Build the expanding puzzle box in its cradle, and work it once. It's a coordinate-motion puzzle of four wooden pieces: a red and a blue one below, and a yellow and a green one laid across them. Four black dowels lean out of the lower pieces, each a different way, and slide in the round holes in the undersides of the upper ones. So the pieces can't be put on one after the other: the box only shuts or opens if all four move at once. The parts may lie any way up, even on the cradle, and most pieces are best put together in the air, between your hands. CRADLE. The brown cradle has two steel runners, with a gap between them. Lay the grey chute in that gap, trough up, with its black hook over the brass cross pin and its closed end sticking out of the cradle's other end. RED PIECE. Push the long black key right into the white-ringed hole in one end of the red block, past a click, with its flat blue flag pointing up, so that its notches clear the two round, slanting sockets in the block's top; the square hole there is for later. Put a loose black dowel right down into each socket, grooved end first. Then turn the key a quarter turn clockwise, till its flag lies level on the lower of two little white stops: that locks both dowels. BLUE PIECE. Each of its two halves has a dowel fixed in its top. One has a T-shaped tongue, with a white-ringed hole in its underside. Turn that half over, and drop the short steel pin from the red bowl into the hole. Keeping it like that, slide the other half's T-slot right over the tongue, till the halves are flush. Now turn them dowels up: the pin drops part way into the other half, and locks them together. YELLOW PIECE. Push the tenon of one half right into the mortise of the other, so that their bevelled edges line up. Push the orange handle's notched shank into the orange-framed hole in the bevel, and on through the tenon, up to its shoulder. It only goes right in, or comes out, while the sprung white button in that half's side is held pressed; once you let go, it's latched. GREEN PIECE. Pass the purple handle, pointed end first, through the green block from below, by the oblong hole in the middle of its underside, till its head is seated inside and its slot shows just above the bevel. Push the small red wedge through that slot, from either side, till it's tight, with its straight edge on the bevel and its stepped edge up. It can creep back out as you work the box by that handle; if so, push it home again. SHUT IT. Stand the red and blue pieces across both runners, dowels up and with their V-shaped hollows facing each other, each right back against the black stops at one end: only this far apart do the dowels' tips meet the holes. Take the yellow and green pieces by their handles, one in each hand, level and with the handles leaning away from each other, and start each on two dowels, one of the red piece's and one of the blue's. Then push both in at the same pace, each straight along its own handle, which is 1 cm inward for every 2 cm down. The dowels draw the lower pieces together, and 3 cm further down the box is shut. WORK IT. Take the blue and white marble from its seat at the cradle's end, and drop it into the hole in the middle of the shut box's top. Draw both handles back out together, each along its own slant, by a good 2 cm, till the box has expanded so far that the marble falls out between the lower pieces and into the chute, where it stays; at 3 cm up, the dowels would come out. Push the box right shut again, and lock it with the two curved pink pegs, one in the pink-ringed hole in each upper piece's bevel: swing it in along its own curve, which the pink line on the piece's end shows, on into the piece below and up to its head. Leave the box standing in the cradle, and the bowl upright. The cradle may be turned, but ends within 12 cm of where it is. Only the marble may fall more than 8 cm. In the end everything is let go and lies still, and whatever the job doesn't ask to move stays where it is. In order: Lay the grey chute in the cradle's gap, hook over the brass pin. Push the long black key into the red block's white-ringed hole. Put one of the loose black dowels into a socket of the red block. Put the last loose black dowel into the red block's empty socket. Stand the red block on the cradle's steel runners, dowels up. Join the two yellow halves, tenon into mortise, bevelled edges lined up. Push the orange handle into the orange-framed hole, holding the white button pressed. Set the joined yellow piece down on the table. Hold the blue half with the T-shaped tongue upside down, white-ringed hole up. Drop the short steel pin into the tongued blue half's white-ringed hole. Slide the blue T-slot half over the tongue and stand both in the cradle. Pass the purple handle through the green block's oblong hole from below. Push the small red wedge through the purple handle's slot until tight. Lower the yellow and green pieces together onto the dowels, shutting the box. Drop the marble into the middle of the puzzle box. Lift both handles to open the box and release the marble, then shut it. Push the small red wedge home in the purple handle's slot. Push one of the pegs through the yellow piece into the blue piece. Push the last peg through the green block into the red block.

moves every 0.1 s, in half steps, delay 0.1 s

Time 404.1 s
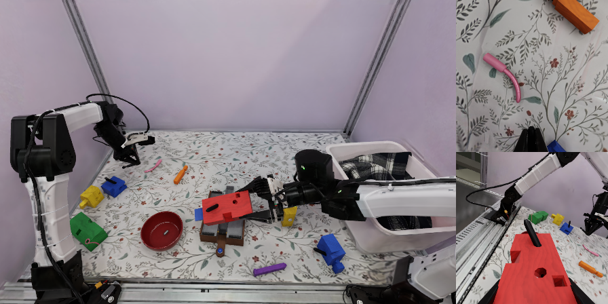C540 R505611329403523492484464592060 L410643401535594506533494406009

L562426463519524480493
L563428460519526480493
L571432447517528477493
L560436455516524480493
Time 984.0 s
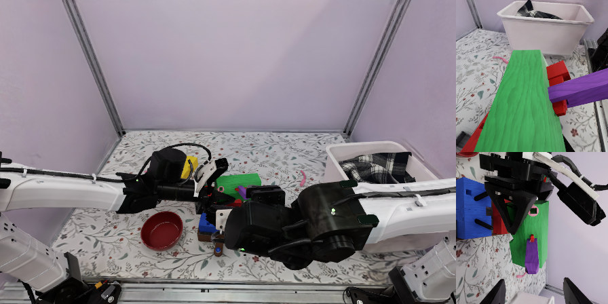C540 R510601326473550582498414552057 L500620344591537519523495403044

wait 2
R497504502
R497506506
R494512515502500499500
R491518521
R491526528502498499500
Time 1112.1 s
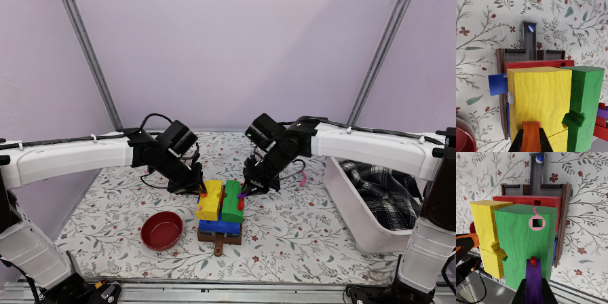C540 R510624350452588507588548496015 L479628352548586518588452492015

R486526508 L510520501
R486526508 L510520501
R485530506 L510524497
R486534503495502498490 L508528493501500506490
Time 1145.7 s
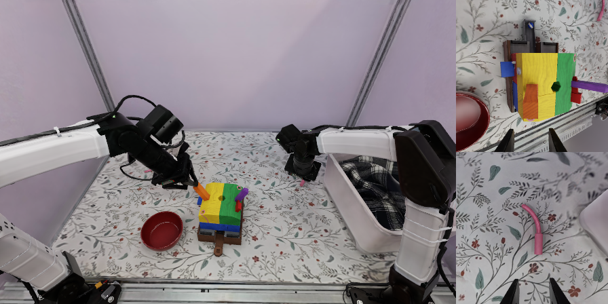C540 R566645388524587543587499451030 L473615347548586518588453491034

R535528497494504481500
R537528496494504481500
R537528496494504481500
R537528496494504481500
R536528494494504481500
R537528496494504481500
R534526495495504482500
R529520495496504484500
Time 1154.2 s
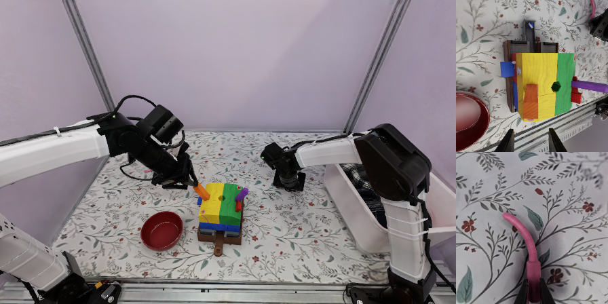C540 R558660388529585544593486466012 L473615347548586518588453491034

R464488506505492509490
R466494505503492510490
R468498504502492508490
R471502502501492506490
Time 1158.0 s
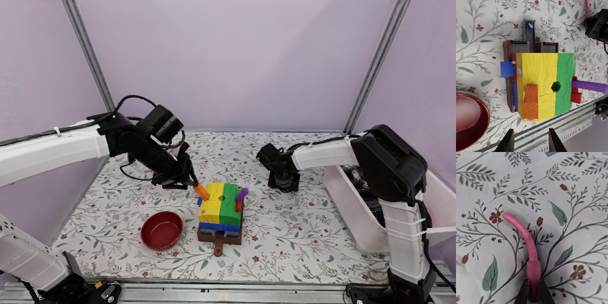C540 R553660389523585547595491470012 L473615347548586518588453491034

R500498500500500500514
hold
hold
R503496501
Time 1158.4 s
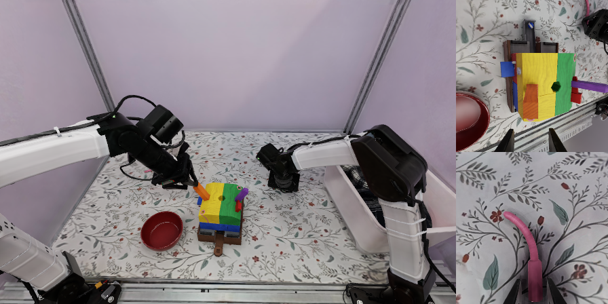C540 R552661389522586547595491470026 L473615347548586518588453491034

R503496501
R503496501
R503498501
R503496501
R503498501
R503496501
R503496501
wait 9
R503492501
R503486501
R504476503499498498500
R507468505496498500500
R509462509488490500500
R509462511480486502500
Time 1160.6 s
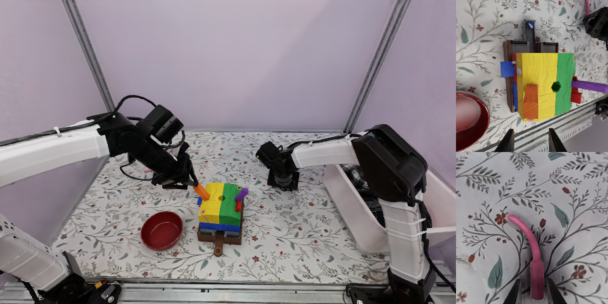C540 R552659390522586546595491472026 L473615347548586518588453491034

R511470515471476502500
R507482512463470503500
R507500508455464502500
R505516502448462501500
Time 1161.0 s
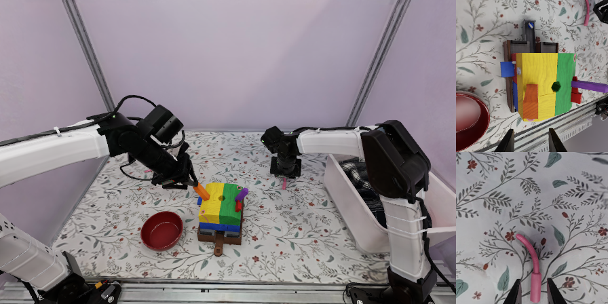C540 R553652395518588543597491478026 L473615347548586518588453491034

R506526494444460502500
R507526492444460502500
R505522481454468500500
R505518476457470501500
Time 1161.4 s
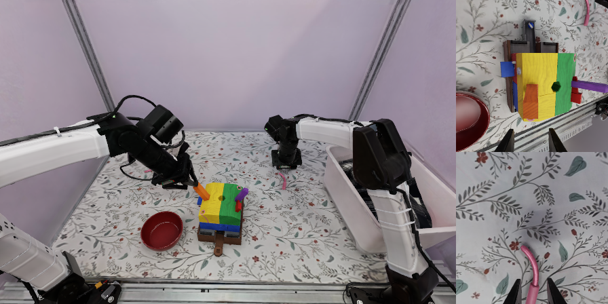C540 R553651402511596527599490498026 L473615347548586518588453491034

R503516473457472501500
R504514482458474503500
R510518485458476503500
R516520480455476502500
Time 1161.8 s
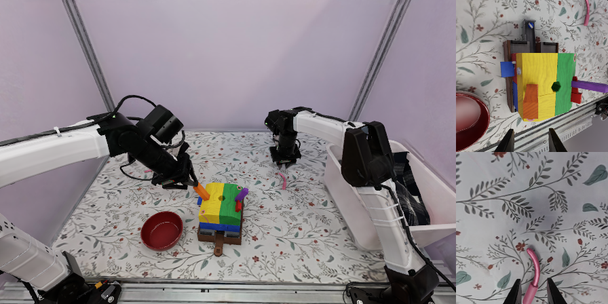C540 R552651404507598516599491512026 L473615347548586518588453491034

R512520473462482501500
R510520469466484501500
R511520462468488500500
R507516468475492500500
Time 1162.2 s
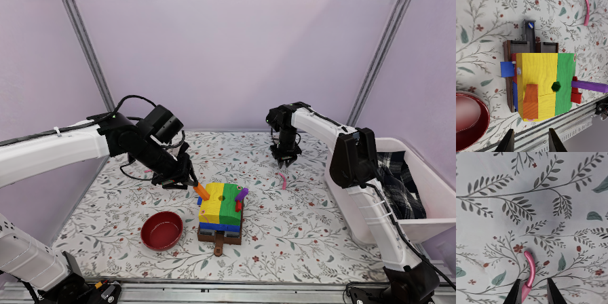C540 R553651406506600507597493522026 L473615347548586518588453491034

R509518472478496501500
R500500500500500500500
R500500500
R499504503
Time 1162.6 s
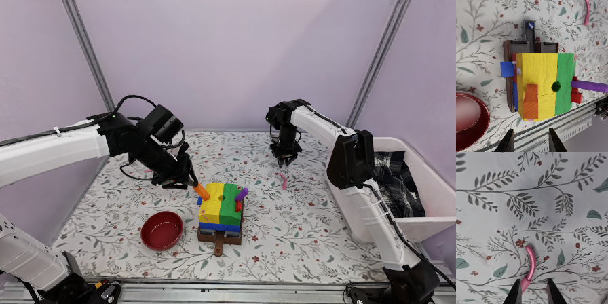C540 R552650405506600505597493525026 L473615347548586518588453491034

R501504497
R502500495
R501498493
R501498493
R500496491
R501494490
R501492490
R502490492
R501488490
R501486490
R501484493
R498486488503502501500
R496486484506500503500
R498486476517500506500
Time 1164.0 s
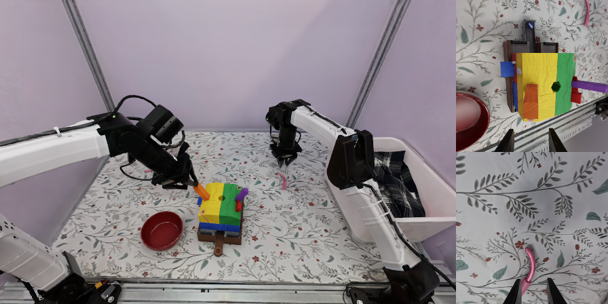C540 R553650405506600505597493525026 L473615347548586518588453491034

R496476477532498512500
R490468483548498517500
R481462499557498521500
R477470513556498522500
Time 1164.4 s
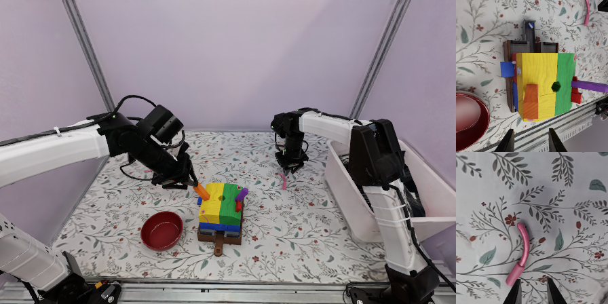C540 R556651396506599511596492525026 L473615347548586518588453491034

R474480524542500518500
R479488521536500514500
R484490512533500514500
R490490494530500513500
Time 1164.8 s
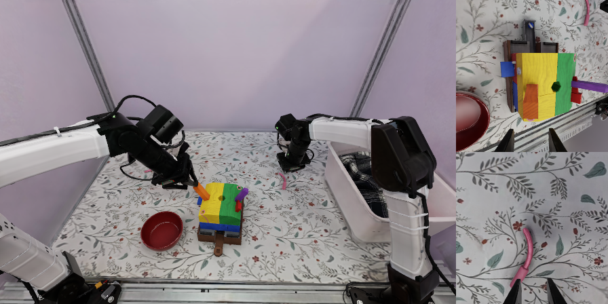C540 R555649397500596527596493525026 L473615347548586518588453491034

R488478495530500513500
R484472504530500513500
R485476506527500512500
R488484502519500510500
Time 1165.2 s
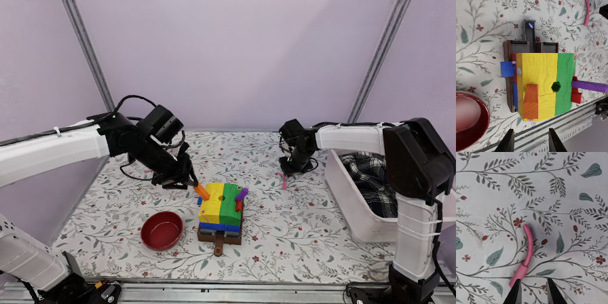C540 R556650394497593538596493525026 L473615347548586518588453491034

R490486503514502508500
R489486504511502508500
R489488501510502506500
R492488498507500505500
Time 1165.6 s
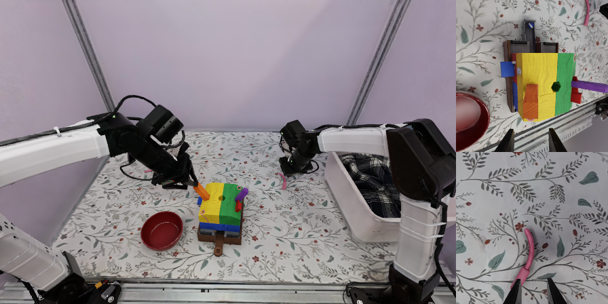C540 R555649395495591541597494525026 L473615347548586518588453491034

R493490495506500506500
R493490495505500504500
R493488495505500504500
R493488495505500504500
R493490495505500504500
R493488495505500504500
R493488495505500504500
R493488495505500504500
R493488495505502504500
R493488495505500504500
R494490494505502504500
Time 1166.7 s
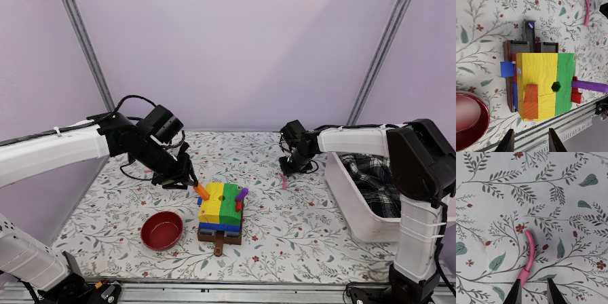C540 R555649395495590543597493525026 L473615347548586518588453491034

R495494496505502504500
R497496495
R495494496
R495494496
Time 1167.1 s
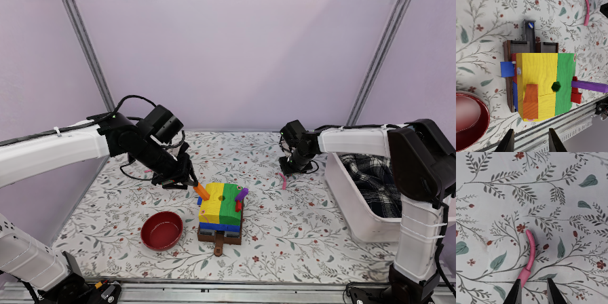C540 R555649395495590543597494525026 L473615347548586518588453491034

R496492497
R495492496
R495492496
R495492496
R495494496
R495494496
R496494497
R497494499
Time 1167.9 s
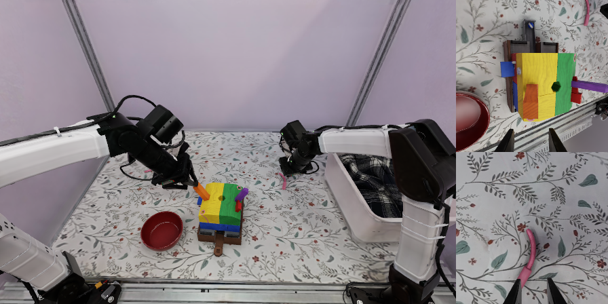C540 R555648395494590543597494525026 L473615347548586518588453491034

R497496499
R497496499
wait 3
R497488499
R499478498
R499452498500500500473
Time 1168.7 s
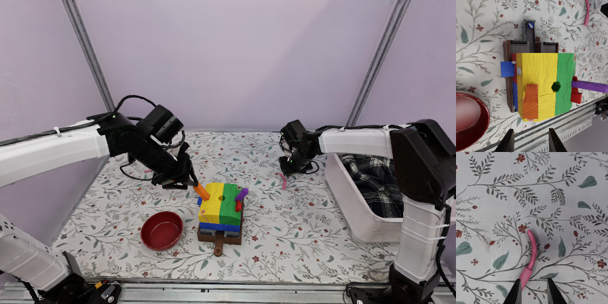C540 R554647395494589544597495524026 L473615347548586518588453491034

R501430497500500500474
R511398499498502501486
R520376498
R543374487495506498500
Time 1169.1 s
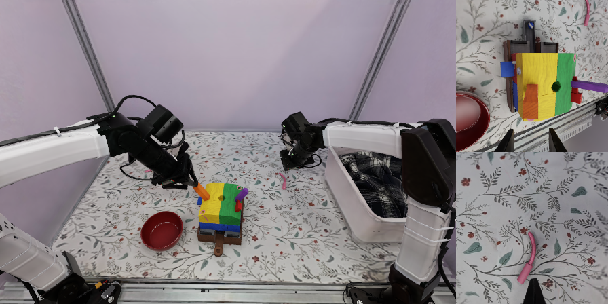C540 R554640395493589546597495524000 L473615347548586518588453491034

R564384476492508498500
R585416464486510496500
R595442456484512495500
R588458453484510495500
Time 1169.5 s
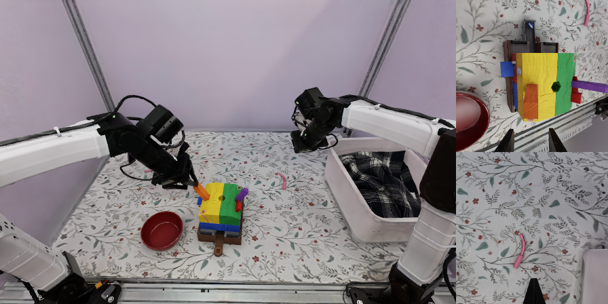C540 R559620395494587549598496520000 L473615347548586518588453491034

R583464451485508497500
R578464452487506501500
R579466449488506502500
R558480456488504502500
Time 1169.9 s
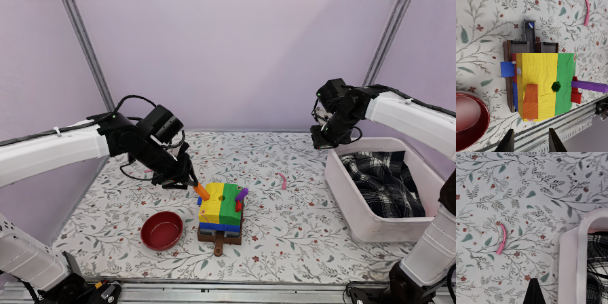C540 R575612389499589547599495511000 L473615347548586518588453491034

R555488451487504501500
R556498444482504501500
R565496436482506501500
R553498447483504503500
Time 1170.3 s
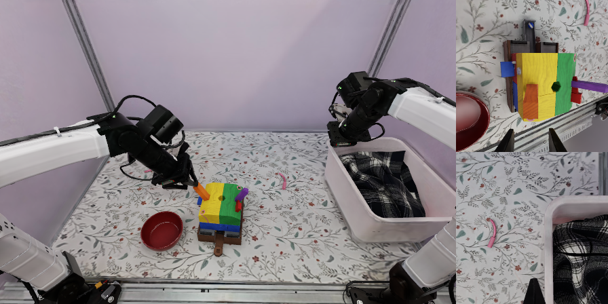C540 R584607384501589546600495506000 L473615347548586518588453491034

R549496440485504502500
R546498435483504503500
R557500425481506504500
R546500440484506504500
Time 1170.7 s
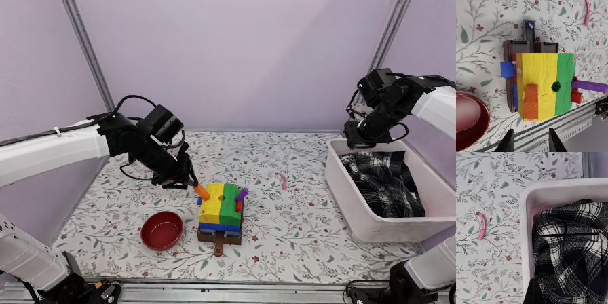C540 R593603377504589545600496500000 L473615347548586518588453491034

R543502433484504504500
R536504429482504505500
R544506418481506506500
R535504432482506505500
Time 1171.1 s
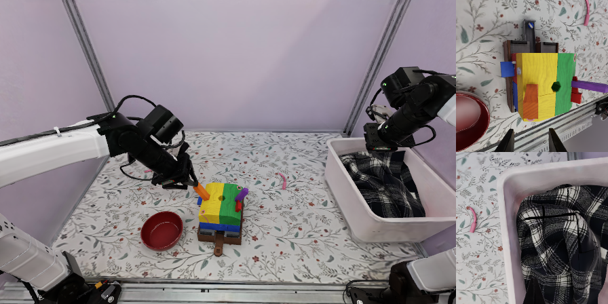C540 R601599368506590544600496494000 L473615347548586518588453491034

R528506427484506504500
R525510422483504507500
R530512410482508508500
R524510429483506507500
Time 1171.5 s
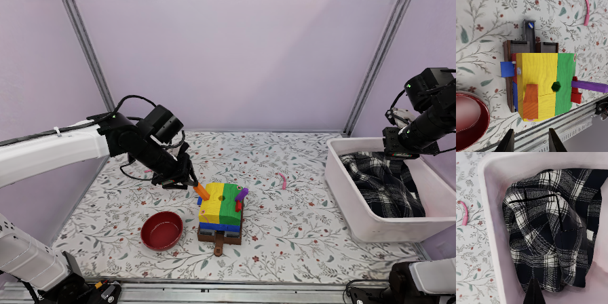C540 R607597358508590542599497488000 L473615347548586518588453491034

R515518432483504507500
R510528440482502508500
R511534439482502508500
R509526447484502509500
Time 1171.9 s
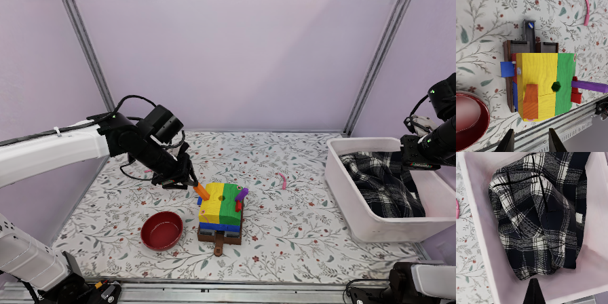C540 R612597349510591541598497482000 L473615347548586518588453491034

R502526458486500508500
R497530465486498508500
R497532470486498508500
R497530474487498510500
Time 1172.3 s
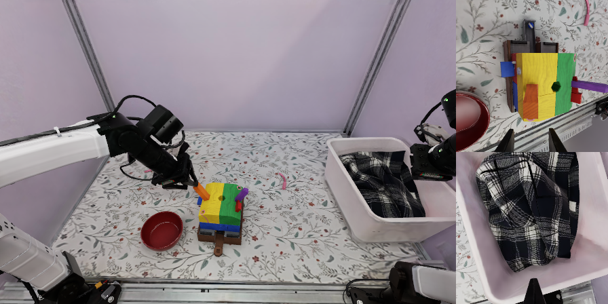C540 R614599343511591539598497479000 L473615347548586518588453491034

R497524479489498509500
R496528484489498509500
R493530488489496509500
R493532492489496509500
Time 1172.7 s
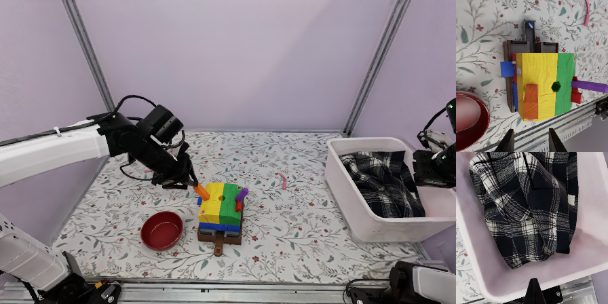C540 R614600340512592539597497477000 L473615347548586518588453491034

R494524497491496508500
R494518501492496507500
R493512504494496506500
R493510504495496507500
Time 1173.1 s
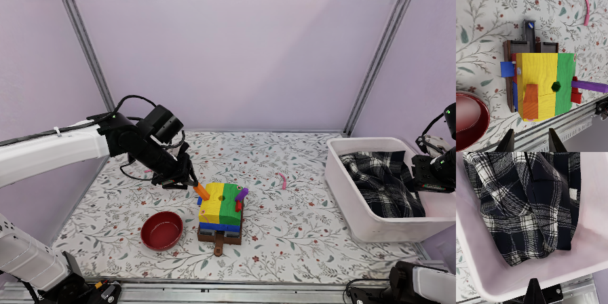C540 R614603338511593536597498477000 L473615347548586518588453491034

R494510506495496507500
R494510506495498507500
R494510506494496506500
R494510506494496506500
R494510506495496507500
R494510506495498507500
R494512506495496507500
R494510506495496507500
R494510506495496507500
R494510506494496506500
R494510506494496506500
R494510506494496506500
R494510506495498507500
R494510506495498507500
R494510506495498507500
R494510506494498506500
R496510505494498506500
R496510505494498506500
R497510504494498506500
R496510505494498506500
R496510505494498506500
R498514508496496505500
R500524512496496505500
R502528515496496505500
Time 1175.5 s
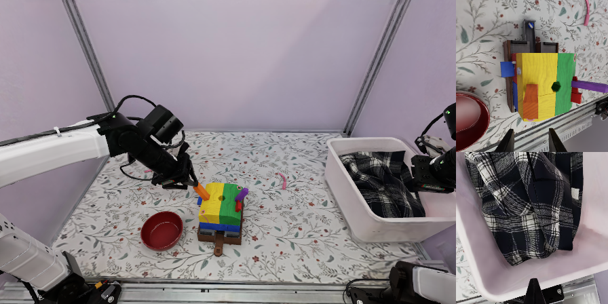C540 R614603338510593536597498478000 L473615347548586518588453491034

R501522513497496504500
R500510512
R499506510
R498506508
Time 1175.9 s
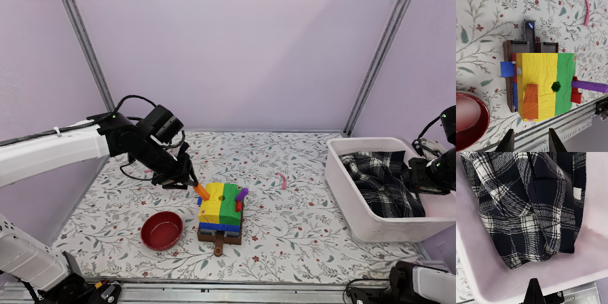C540 R614606339510593536598498478000 L473615347548586518588453491034

R497506506
R497506506497498504500
R497508506496498505500
R496508505496498505500
R496508505496498505500
R496508505496498505500
R497508504496498505500
R497508504496498505500
R497506504
R497506504
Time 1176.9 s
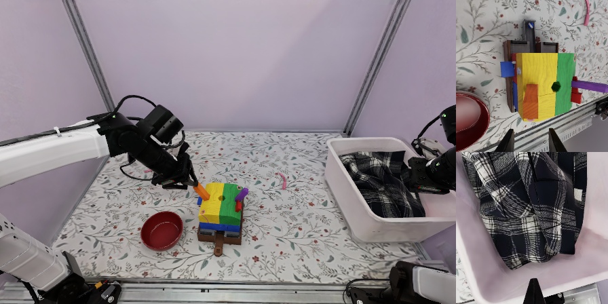C540 R614606340509593536598499479000 L473615347548586518588453491034

R497506504
R497506504
R497506504
R497506504
R499504503
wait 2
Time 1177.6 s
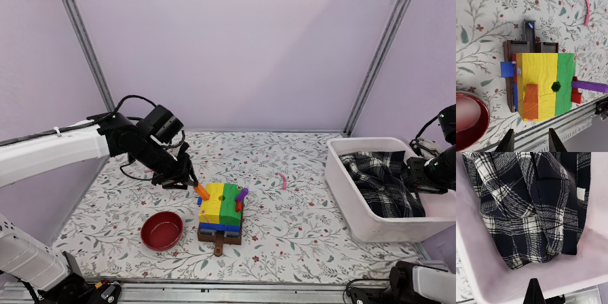C540 R614607340508593535598499479000 L473615347548586518588453491034

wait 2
R497504499498498501500
R494508497496496500500
R491516496492496502500
R489522492489494501500
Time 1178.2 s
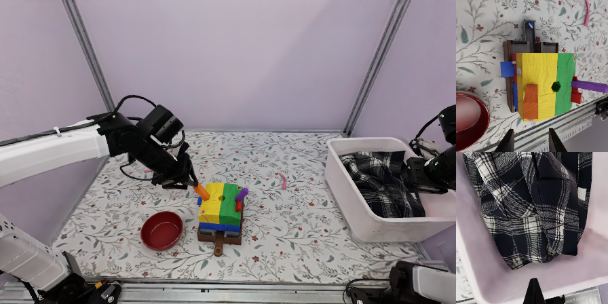C540 R614607340507594534598500480000 L473615347548586518588453491034

R486528492486494503500
R485526490488492502500
R485526490488492502500
R484526488485492502500
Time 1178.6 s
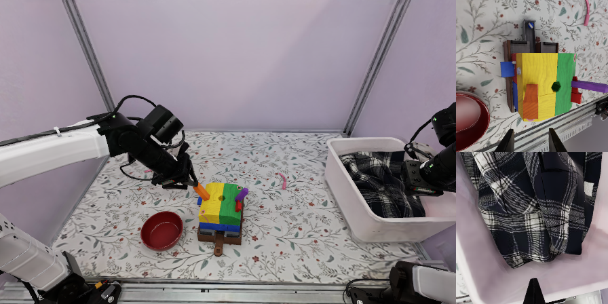C540 R613610340506595530598500482000 L473615347548586518588453491034

R484528488485492502500
R484528488483492503500
R487530484483494503500
R487528484485494502500
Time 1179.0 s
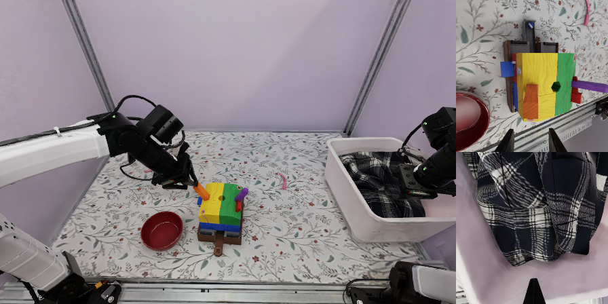C540 R611614339504597525599500485000 L473615347548586518588453491034

R486530483485494502500
R486528483487492501500
R487528484487494501500
R490524487489494501500
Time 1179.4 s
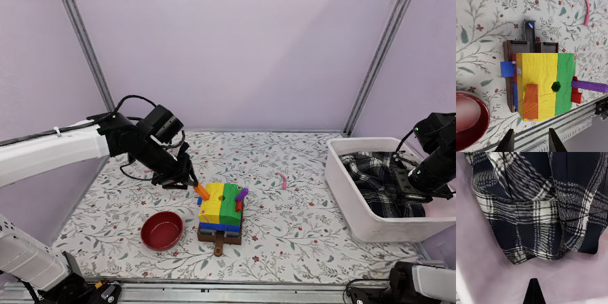C540 R610617338502598520599500487000 L473615347548586518588453491034

R492524491491496500500
R494524490494496501500
R495526491496496500500
R493524492
